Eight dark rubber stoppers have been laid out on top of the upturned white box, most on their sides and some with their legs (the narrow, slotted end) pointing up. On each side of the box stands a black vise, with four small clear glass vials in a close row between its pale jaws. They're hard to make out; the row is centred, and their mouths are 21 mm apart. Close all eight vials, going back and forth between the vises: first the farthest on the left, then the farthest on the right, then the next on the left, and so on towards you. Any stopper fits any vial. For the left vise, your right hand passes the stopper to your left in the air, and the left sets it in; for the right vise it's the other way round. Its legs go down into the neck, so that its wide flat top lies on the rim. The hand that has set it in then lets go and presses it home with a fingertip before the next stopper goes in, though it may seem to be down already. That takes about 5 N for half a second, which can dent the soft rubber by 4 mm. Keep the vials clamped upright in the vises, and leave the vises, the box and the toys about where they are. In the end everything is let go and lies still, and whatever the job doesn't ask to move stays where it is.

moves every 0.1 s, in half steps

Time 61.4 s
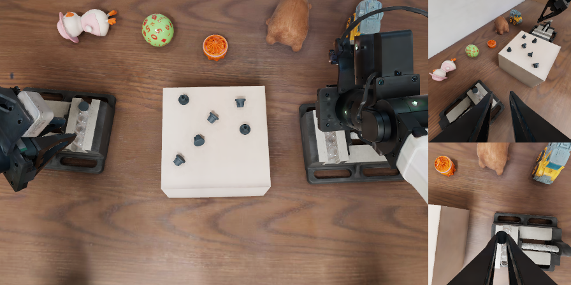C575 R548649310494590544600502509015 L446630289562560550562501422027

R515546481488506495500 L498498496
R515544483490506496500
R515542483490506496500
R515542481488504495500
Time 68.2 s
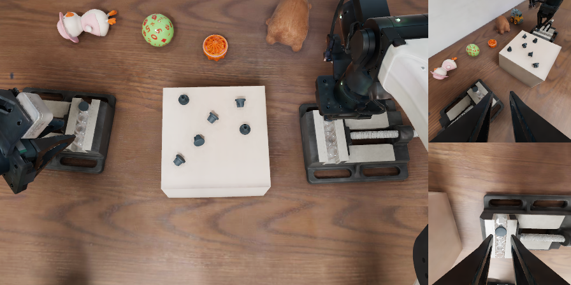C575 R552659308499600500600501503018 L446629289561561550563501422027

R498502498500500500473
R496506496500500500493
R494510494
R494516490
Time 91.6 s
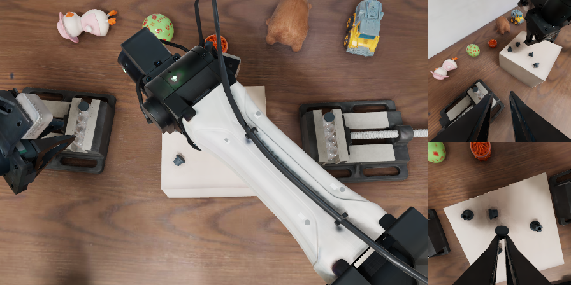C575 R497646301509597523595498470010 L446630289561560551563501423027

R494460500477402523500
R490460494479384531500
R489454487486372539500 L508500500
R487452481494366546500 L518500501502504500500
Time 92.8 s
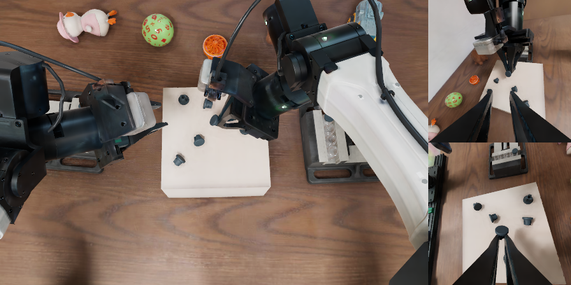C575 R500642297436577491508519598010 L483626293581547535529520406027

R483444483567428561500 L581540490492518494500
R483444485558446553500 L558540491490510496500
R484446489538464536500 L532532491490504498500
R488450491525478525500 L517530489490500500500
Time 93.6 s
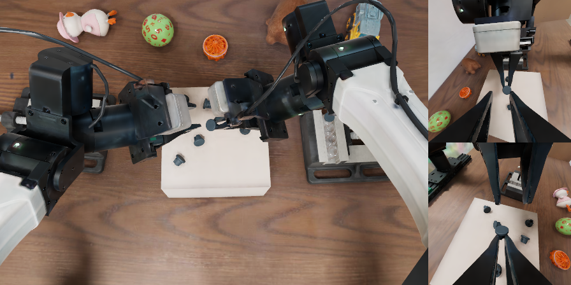C575 R498638295422562489479491597010 L493629294585544528522518404027

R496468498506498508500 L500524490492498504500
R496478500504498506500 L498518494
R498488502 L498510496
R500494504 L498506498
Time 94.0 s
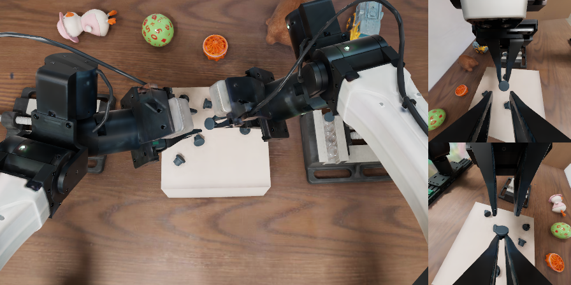C575 R498635295420559489478488597010 L493631293584546528523516404027

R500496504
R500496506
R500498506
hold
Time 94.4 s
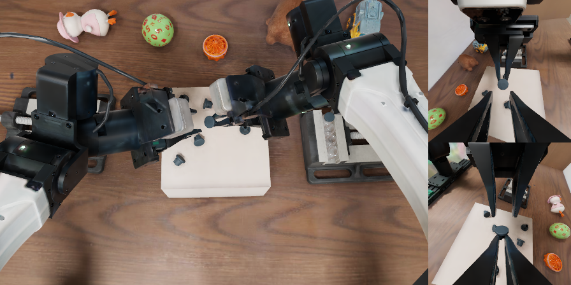C575 R498634295420559489478487597010 L493632293584546528523516404027

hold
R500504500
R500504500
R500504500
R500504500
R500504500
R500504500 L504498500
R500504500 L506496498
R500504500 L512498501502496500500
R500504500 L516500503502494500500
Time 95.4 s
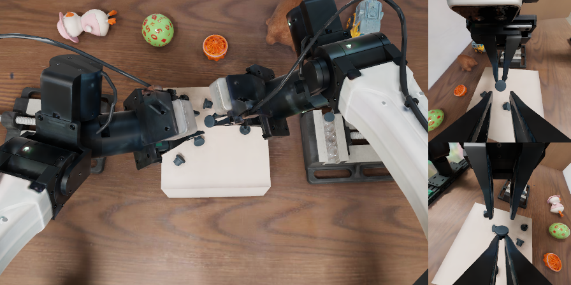C575 R498634295420559489478487597010 L494632292584547528523516404027

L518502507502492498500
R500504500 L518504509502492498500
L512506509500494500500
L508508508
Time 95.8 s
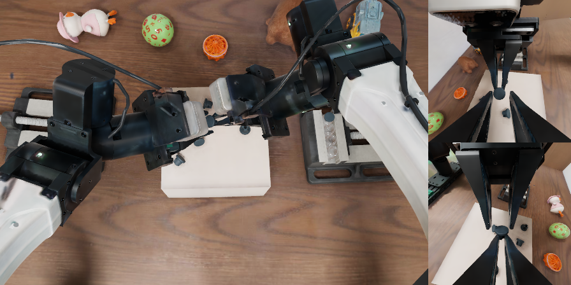C575 R498634295420559489478487597010 L497632293584546530525517405027

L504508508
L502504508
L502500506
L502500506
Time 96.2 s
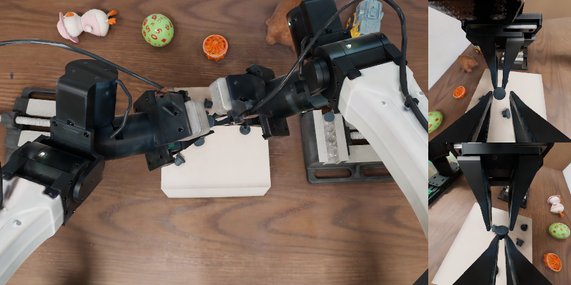C575 R498634295420559489478487597010 L497633293583546530525516405027

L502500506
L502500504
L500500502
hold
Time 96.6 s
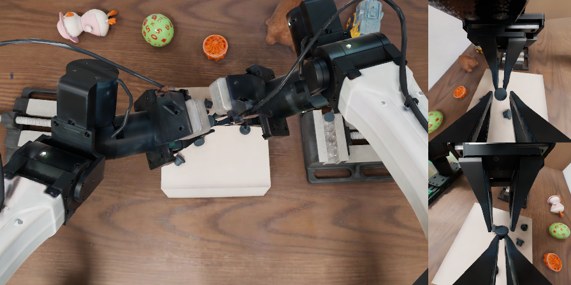C575 R498634295420559489478487597010 L497633293583546531526516405027

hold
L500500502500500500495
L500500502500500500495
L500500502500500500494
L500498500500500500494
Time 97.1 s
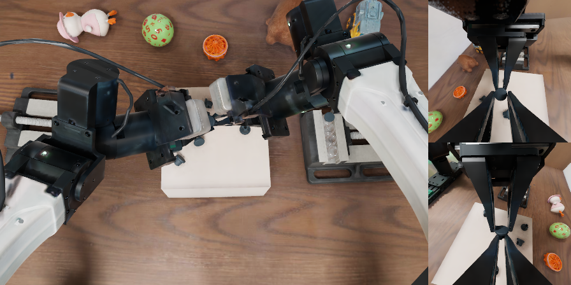C575 R498634295420559489478488597010 L497633293583546531526516405020

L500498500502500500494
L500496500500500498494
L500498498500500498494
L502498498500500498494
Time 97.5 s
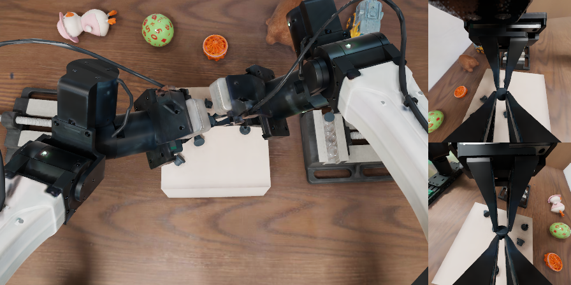C575 R498634295420559489478488597010 L497633294583546531526517405015

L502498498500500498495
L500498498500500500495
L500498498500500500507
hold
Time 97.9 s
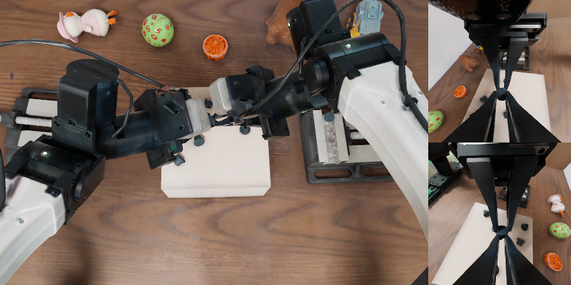C575 R498634295420560489478488597010 L497633294583546531527517405015

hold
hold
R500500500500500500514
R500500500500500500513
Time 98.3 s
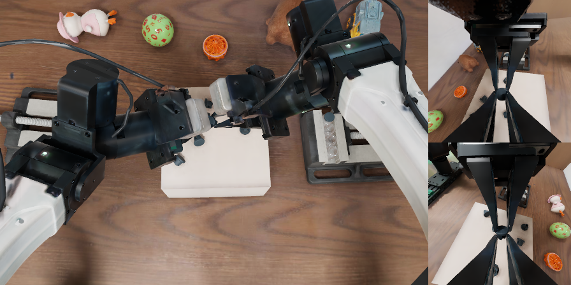C575 R498634295420560489478488597018 L497633294583546531527516405015

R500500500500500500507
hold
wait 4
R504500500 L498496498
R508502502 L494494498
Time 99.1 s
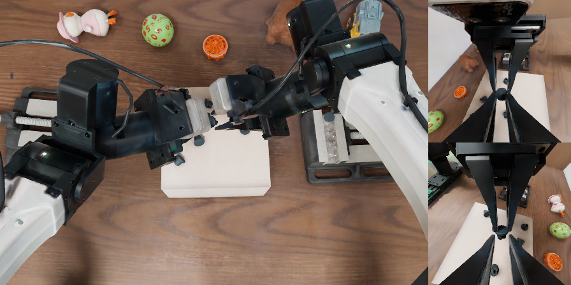C575 R498634295420560489478488597022 L497633293583546531527517405015

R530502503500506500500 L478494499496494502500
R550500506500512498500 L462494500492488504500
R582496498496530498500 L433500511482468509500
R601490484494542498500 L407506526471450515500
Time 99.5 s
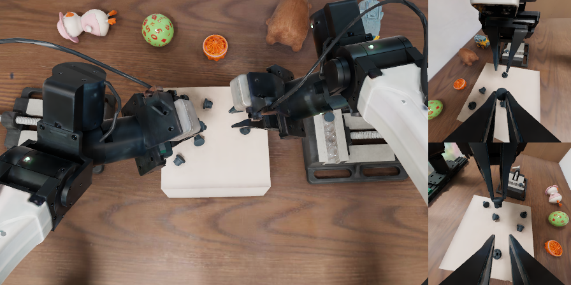C575 R507636296420560495487491599022 L491633291579552533533509406015

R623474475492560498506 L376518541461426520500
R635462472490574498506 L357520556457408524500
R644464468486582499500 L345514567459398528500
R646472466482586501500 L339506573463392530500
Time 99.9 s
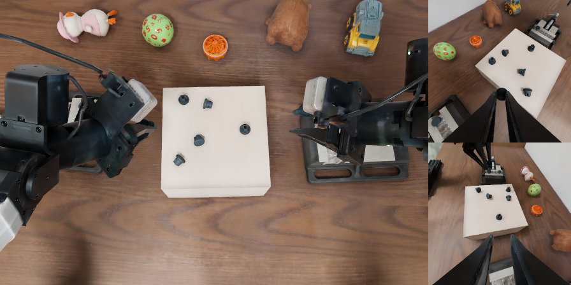C575 R530631294425561525526493596027 L471639295553573544569492428015

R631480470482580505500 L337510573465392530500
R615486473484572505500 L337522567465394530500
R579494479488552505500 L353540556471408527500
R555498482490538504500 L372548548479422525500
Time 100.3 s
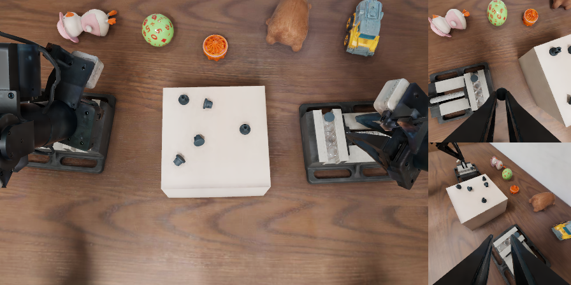C575 R549628291436562546559500581027 L449645302519587545595494471015

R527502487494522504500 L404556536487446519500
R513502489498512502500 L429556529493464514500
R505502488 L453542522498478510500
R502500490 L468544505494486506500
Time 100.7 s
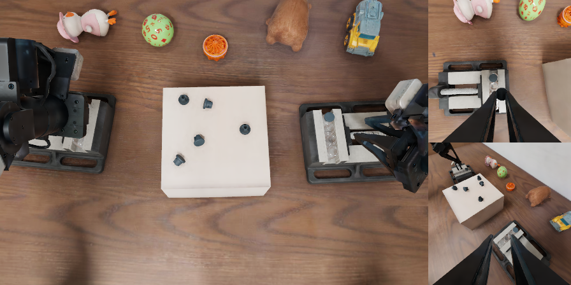C575 R551628291438562548563503577027 L441651306508589545599498486015

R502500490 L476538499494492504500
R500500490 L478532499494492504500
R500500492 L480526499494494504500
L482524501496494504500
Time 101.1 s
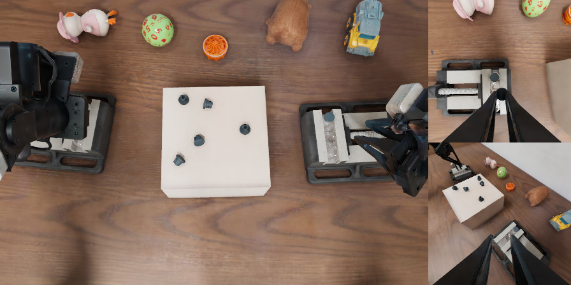C575 R551628290439562549564502577027 L441653306507589545599498487015

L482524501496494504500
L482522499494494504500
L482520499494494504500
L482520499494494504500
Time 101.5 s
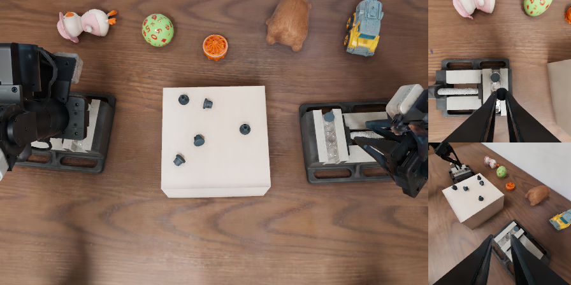C575 R551628290439562550564502576027 L440654306507590544599499488015

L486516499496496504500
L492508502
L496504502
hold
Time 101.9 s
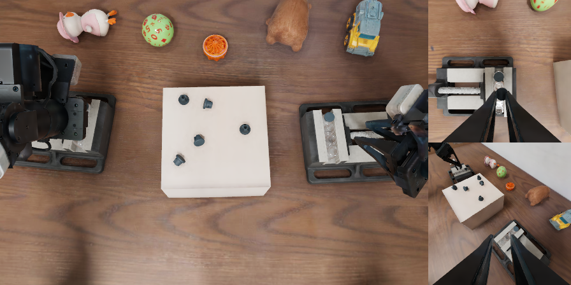C575 R551628290439562550564502576027 L439656306505590543599500490015

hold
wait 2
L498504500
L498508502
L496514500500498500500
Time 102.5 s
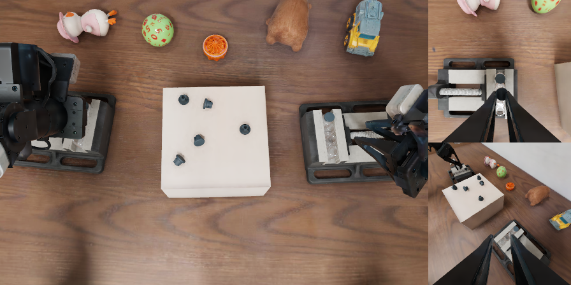C575 R551628290439562550564502576027 L438656307504590544600500490015

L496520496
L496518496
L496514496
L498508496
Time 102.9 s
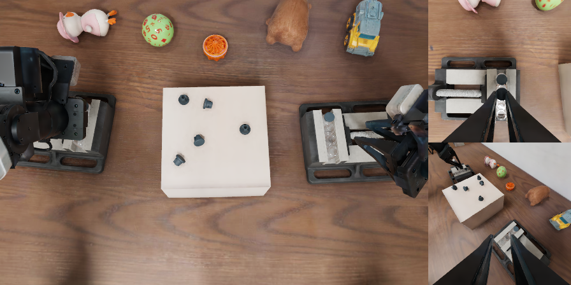C575 R551628290439562550564502576027 L437658307504590544600500491015

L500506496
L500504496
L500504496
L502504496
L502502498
